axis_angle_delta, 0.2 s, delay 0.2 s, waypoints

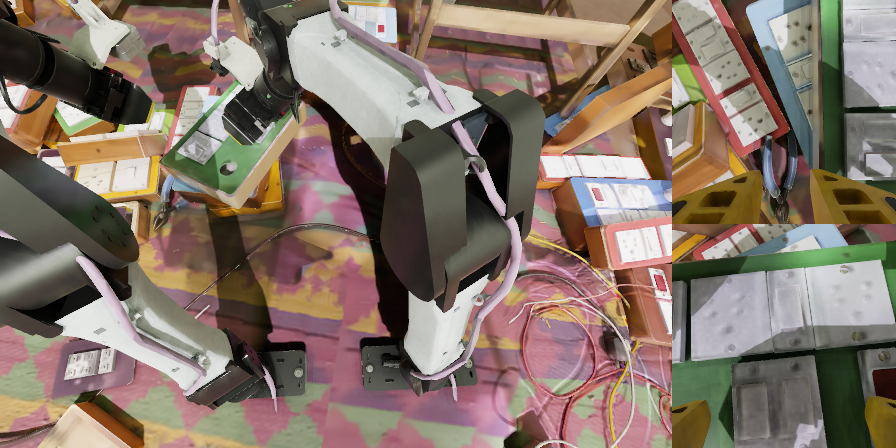R 427 128 188, 33 51 -79, 84 -55 -1, 81. L 405 302 229, 42 -23 -88, -47 -88 0, 24. Camera 40 8 564, 41 -4 -91, -5 -100 2

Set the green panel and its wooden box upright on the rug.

right position: 0.3 1.4 0.0; rotation: 0.31 -0.17 0.94 4.4; gripper: 8.1
left position: 0.0 -0.2 0.0; rotation: -0.97 -0.22 -0.05 1.0; gripper: 2.4
